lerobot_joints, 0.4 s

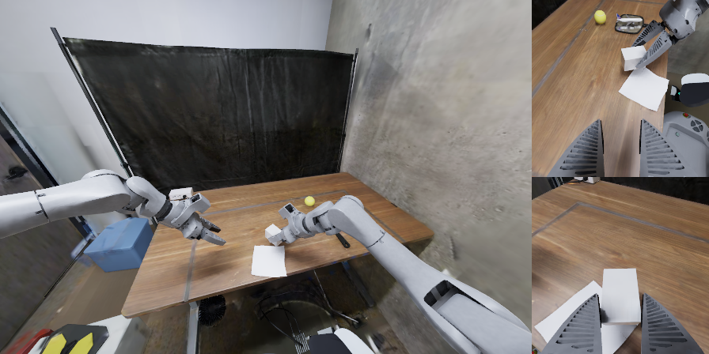R joints -28 -31 -32 -113 38 -74 3, 573 -26 94, 46 41 -78, 68 -74 1, 66. L joints 1 87 61 -122 -55 40 -33, 500 208 174, 29 -49 -82, -87 -50 -1, 60. Base. Camera 52 25 704, 87 0 -50, 0 -100 0
{"right_j1.pos": -28.0, "right_j2.pos": -31.0, "right_j3.pos": -31.8, "right_j4.pos": -113.5, "right_j5.pos": 37.7, "right_j6.pos": -73.8, "right_j7.pos": 2.6, "right_grip.pos": 55, "left_j1.pos": 0.9, "left_j2.pos": 87.0, "left_j3.pos": 60.8, "left_j4.pos": -122.0, "left_j5.pos": -54.9, "left_j6.pos": 40.2, "left_j7.pos": -33.0, "left_grip.pos": 50, "forward.pos": 0.0, "left.pos": 0.0, "turn_left.pos": 0.0}

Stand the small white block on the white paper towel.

{"right_j1.pos": -35.5, "right_j2.pos": -31.7, "right_j3.pos": -33.1, "right_j4.pos": -122.3, "right_j5.pos": 42.1, "right_j6.pos": -73.9, "right_j7.pos": -5.2, "right_grip.pos": 21, "left_j1.pos": 0.9, "left_j2.pos": 87.0, "left_j3.pos": 60.8, "left_j4.pos": -122.0, "left_j5.pos": -54.9, "left_j6.pos": 40.2, "left_j7.pos": -33.0, "left_grip.pos": 52, "forward.pos": 0.0, "left.pos": 0.0, "turn_left.pos": 0.0}
